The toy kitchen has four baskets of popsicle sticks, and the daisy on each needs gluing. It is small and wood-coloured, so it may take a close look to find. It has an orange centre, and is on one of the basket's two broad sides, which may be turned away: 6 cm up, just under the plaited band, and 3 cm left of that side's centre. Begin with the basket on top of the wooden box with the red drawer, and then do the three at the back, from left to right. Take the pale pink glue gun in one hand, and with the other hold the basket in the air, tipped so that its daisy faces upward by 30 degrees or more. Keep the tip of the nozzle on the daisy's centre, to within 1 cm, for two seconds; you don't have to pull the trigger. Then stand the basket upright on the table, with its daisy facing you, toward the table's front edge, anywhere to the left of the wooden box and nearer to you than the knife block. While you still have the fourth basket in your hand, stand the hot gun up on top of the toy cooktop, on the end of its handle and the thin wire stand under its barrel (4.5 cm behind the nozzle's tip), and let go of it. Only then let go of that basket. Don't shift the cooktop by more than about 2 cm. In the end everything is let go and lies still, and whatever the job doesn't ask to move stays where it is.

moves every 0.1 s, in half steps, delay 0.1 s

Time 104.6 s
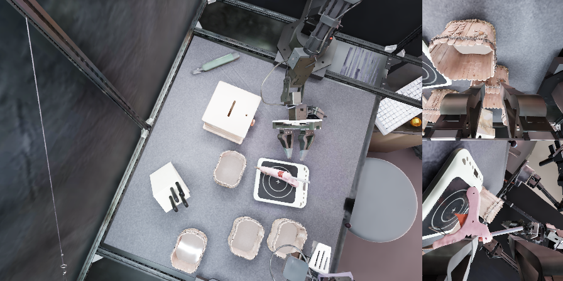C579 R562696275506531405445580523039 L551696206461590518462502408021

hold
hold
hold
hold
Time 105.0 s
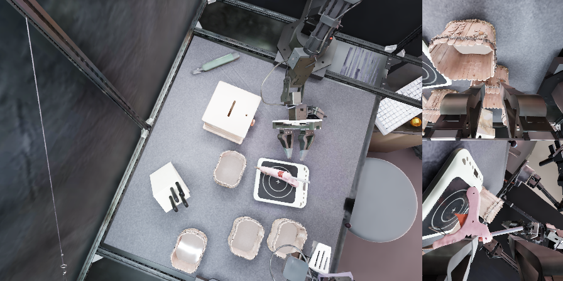C579 R562696275506531405445580523039 L551696206461590518462502408021

done
